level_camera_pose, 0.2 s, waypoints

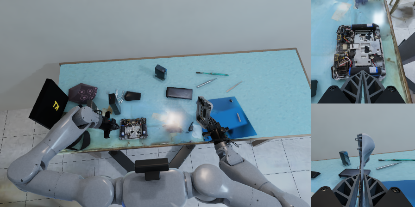R 271 1071 360, -28 14 95, 95 20 24, 5. L -211 1154 324, 56 83 3, 4 0 -100, 0. Camera 1219, 0 93 38, 100 1 0
R568768340472514595595520524005 L447788331556583503504500400000

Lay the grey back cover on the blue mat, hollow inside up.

R575769337481509598590542514000 L441790333556583503506500400000
